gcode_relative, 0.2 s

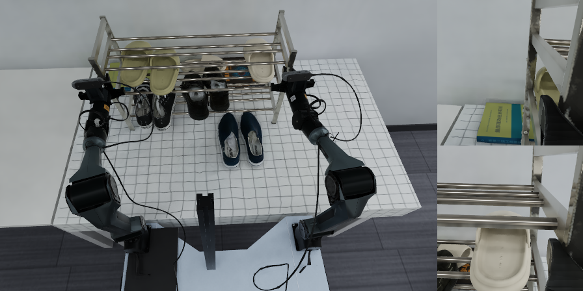R 494 -229 318, 99 10 -3, 10 -99 3, 18. L 462 401 314, 99 12 -5, 12 -99 3, 18. Camera -187 24 978, 50 -1 -87, -1 -100 1

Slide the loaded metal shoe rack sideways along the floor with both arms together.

T1 G91 G1 X-0.2 Y-5.7 Z0.0 A-0.2 B0.0 C0.0 S0.0
T2 G91 G1 X-0.7 Y-5.7 Z0.0 A0.0 B-0.1 C-0.2 S0.0
